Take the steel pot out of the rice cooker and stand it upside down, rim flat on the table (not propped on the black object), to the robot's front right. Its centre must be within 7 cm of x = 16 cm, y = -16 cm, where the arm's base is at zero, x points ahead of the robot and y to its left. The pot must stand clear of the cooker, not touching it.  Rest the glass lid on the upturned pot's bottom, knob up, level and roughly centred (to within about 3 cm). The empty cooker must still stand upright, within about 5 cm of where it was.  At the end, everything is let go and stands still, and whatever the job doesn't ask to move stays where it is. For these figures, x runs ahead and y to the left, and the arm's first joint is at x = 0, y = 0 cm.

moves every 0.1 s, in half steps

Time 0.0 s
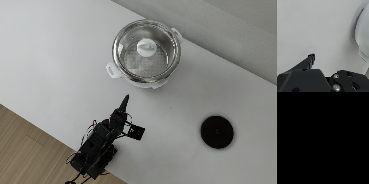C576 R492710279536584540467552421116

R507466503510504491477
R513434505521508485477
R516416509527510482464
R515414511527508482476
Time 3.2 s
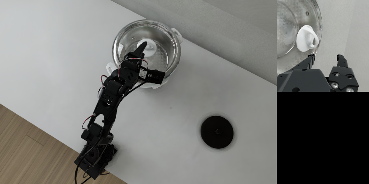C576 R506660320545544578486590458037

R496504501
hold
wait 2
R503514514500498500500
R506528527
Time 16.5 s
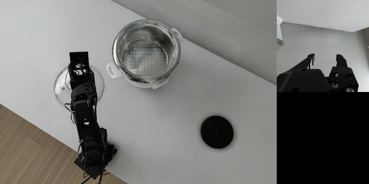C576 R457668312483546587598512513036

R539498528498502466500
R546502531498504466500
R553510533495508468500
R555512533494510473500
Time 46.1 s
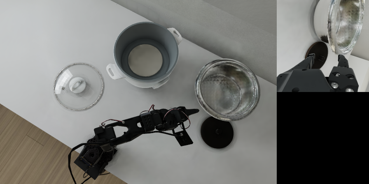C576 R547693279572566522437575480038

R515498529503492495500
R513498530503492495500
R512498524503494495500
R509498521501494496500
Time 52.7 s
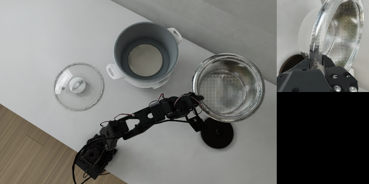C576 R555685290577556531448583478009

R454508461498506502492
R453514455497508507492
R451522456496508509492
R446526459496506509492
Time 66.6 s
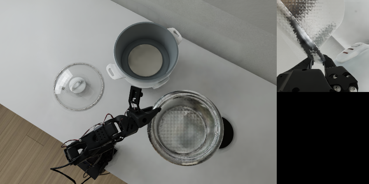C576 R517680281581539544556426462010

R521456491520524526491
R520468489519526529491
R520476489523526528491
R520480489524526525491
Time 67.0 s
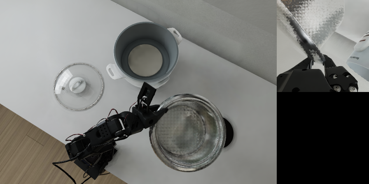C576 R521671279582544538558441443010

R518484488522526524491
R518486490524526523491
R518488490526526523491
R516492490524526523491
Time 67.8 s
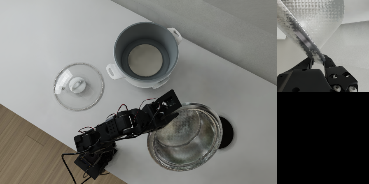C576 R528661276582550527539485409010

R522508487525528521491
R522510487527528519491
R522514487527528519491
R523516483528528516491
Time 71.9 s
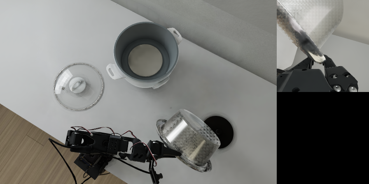C576 R532674244598512486485597479010

R466546479520512498491
R474544483516510500491
R488536491510506506491
R490534494508504508491
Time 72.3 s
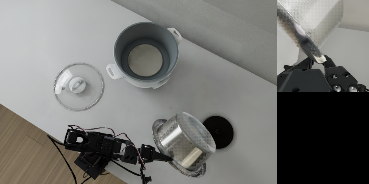C576 R527677241598506480492599489010

R488536492510504508491
R490538494510504510491
R493536495509504512491
R493536495507502513491
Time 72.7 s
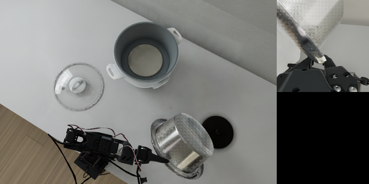C576 R525679240597503477495600494010

R493536495507504513491
R493538495509504512491
R493536495507504513491
R498534498506502515491
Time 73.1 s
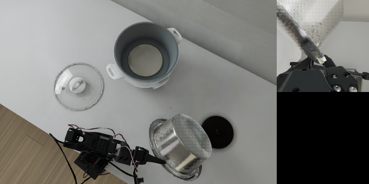C576 R523680239597502475497600497010

R502530500504500516491
R502530500504500516491
R502530500504500516491
R502530500504500516491
R502528502502500516491
R502524502501500514491
R502518500502500510491
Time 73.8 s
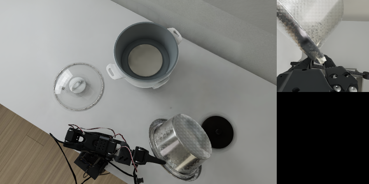C576 R523680238597503475497600498010

R500514500502500508491
R500510500499500506491
R500510502
R500510500
R500508500
R500508500
R500506500
R500506500
R500504500
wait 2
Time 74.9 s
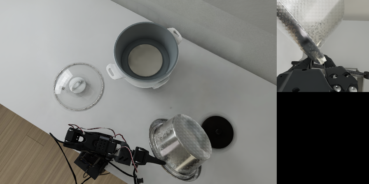C576 R523681238597503475496600498010

R496506501503500505514
R494510501507500511508
R491508496511504514526
R488492491514510509520
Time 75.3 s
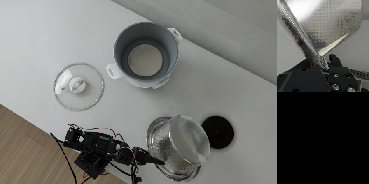C576 R521691238592529474472596507030

R483498488515512511536
R480500484515514511527
R482504486514516509538
R484508485512516509526
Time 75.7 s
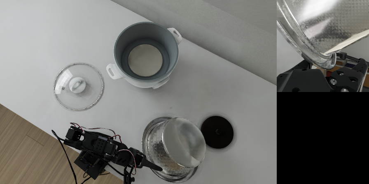C576 R516699236581551471454586523074

R486514485512516509539
R487522487513516513527
R487530487513514513524
R489532488511514514512
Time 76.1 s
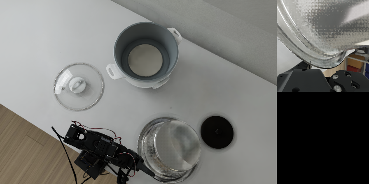C576 R511710234564571471440570539112

R495526489510512510506
R501520487508512506500
R508502488502508498500
R511496487499506496500
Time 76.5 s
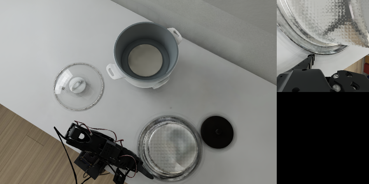C576 R508717233553581474434558547115

R509506486502508502500
R509502488502506498500
R510490481498510492500
R505490476499514494500
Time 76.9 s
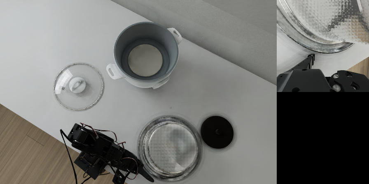C576 R507720232547585474433553552115

R507488478498512492500
R504488483496510493500
R502488481496512493500
R503486479496512493500
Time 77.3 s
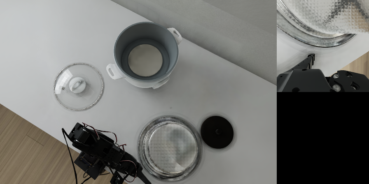C576 R505720229544585472436552557115

R503486479496512493500
R504486483496510493500
R508488488496506493500
R511486487494504491500
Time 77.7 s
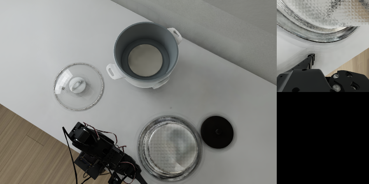C576 R504720228542586471438550560115

R512486489494502491500
R512486489494502491500
R514486489493502489500
R512486489494502491500
R508490492496502493500
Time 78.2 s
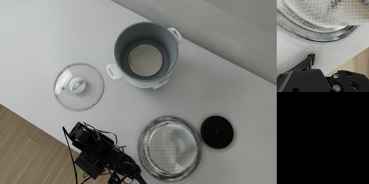C576 R504720228542586470439550561115

R507492494497502495500
R505494497
R505496497
R503498497
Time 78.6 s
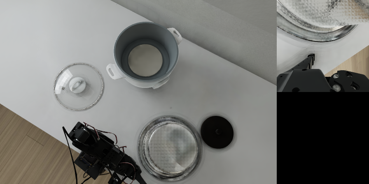C576 R504720227543585470440552561115

hold
hold
hold
R501466496500502498487
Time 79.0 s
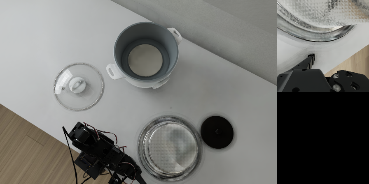C576 R505718227543585469440552561113

R501430494497504497487
R505414493494502491471
R503416497494502491478
R509416512491488490460
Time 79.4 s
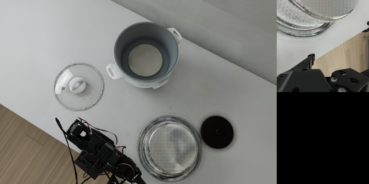C576 R505701226547581466444558559079

R514414527487476489470
R520428541488468491464
R520440545490464490478
R519464547490462492486
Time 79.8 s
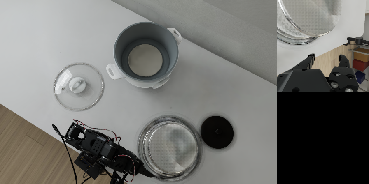C576 R509687234560575471439566543039

R517482549492462494500
R514492550493460495500
R512492553493460495500
R510494553495460497500
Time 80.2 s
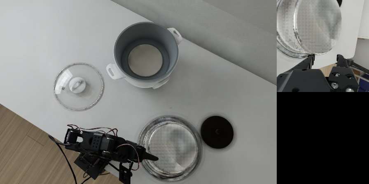C576 R513685245568572486432569523036

R508492554493460495500
R504492554494460493500
R500494555495460495500
R496494554495460495500
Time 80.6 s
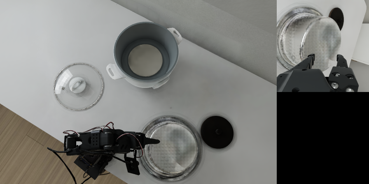C576 R513684256571570504429571503036

R494494555495460495500
R490494556496460493500
R488494554496460493500
R483496553497460495500
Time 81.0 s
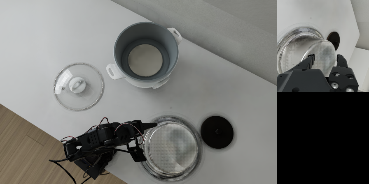C576 R512683266570568520433573485036

R479498552497460495500
R477498550497458495500
R474498549497458495500
R470498548499458494500
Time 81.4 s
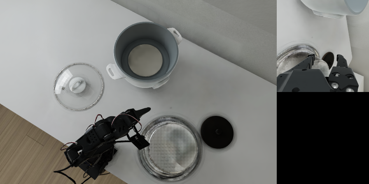C576 R506683278563566541444575465036

R467498546501460494500
R462500541499458494500
R460502540498458492500
R457502538501458494500
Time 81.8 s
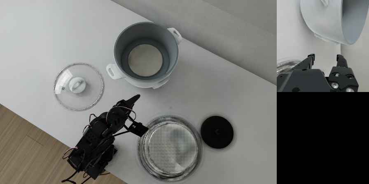C576 R499682287551563558459577452036

R457502535501460494500
R454504531499458494500
R451506530501458494500
R449506526501458494500
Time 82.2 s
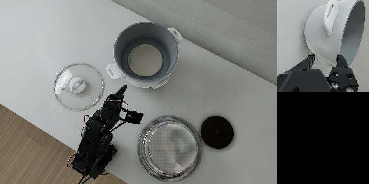C576 R489683294534561571476579443036

R448506522501458494500
R447506518503460493500
R446510516501460494500
R445508512503458493500
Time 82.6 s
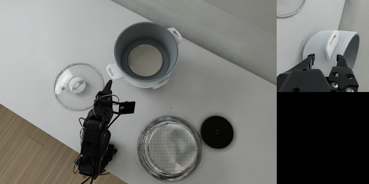C576 R478684298515559579495580441036

R443510509503458493500
R442512507503458493500
R442512505503458493500
R440520506503460495500
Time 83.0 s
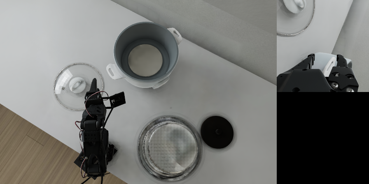C576 R465686300493557582514582444036

R440530506503460495500
R444542505503462493500
R449542503503468495500
R459540501499474496500
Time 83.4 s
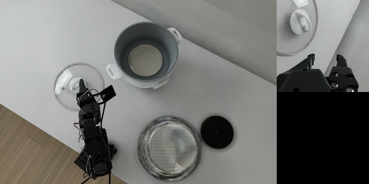C576 R455693302475554580527584452036

R478524501499486496500
R481520498499488496500
R477524497501484496500
R477524497499486494500
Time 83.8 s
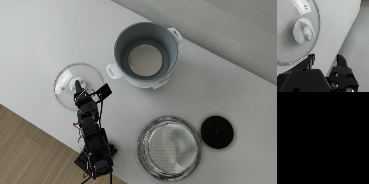C576 R450697302469554578531584455036

R481520498499488496500
R485516497501490496500
R487516497499490494500
R487514497499490496500
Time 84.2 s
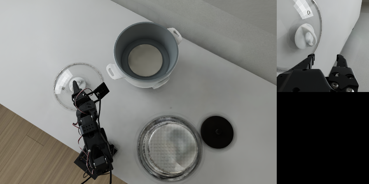C576 R448699302465554577534584457036

R485514497499490496500
R487516497499490496500
R491512496499492496500
R495508495499494496500
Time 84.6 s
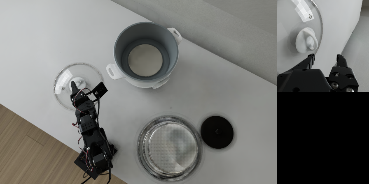C576 R446701303463554576535584458036

R497504497
R497504497
R497504497
R497504497
R498504498
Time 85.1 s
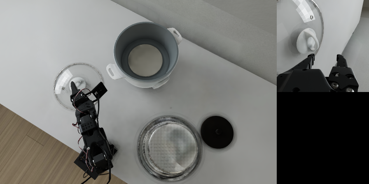C576 R446701302463554576537583458036

R500502498
hold
hold
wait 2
R495512513
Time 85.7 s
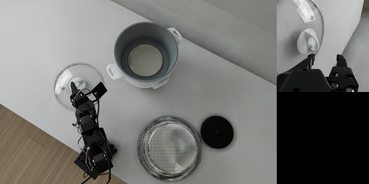C576 R445702303463554575537583459036

R489526525500502500500
R487530525
R487516525
R492510518
